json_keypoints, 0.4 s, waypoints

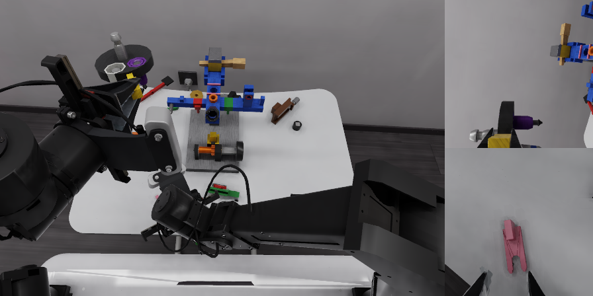R 193 98 71, 43 46 -77, 54 -82 -19, 27. L 239 104 416, 91 -37 -19, -25 -12 -96, 13. Camera 0 -1 700, 48 -2 -88, 1 -100 3
{"right": {"points": [141.4, 43.0, 163.7, 180.4, 117.9, 75.2, 206.1, 79.1, 66.3]}, "left": {"points": [129.6, 147.9, 438.1, 234.8, 101.7, 399.6, 242.9, 105.6, 431.4]}}

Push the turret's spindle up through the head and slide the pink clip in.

{"right": {"points": [146.4, 61.0, 126.6, 193.8, 135.8, 42.3, 225.3, 100.5, 41.9]}, "left": {"points": [129.4, 147.9, 438.2, 236.2, 102.4, 406.0, 241.1, 104.8, 425.2]}}
